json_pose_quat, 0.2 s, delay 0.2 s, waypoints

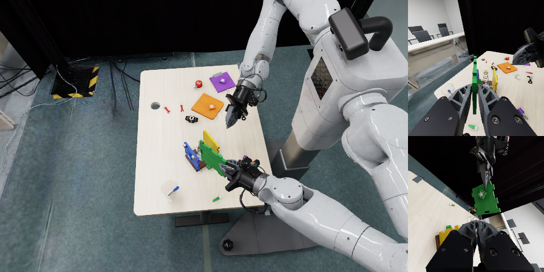R 296 -63 225, 50 81 -30, 58 -6 81, 0. L 334 112 254, 59 -68 -44, -79 -60 -12, 8. Camera 428 470 1071, -4 -50 -86, -100 9 0
{"right": {"position": [0.296, -0.063, 0.225], "rotation": [0.001, 0.424, 0.687, 0.591], "gripper": 0.000}, "left": {"position": [0.334, 0.112, 0.254], "rotation": [0.186, 0.747, -0.406, 0.493], "gripper": 0.008}}

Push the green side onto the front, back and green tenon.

{"right": {"position": [0.350, -0.070, 0.209], "rotation": [0.024, 0.314, 0.779, 0.541]}, "left": {"position": [0.343, 0.113, 0.259], "rotation": [0.094, 0.723, -0.511, 0.455], "gripper": 0.000}}
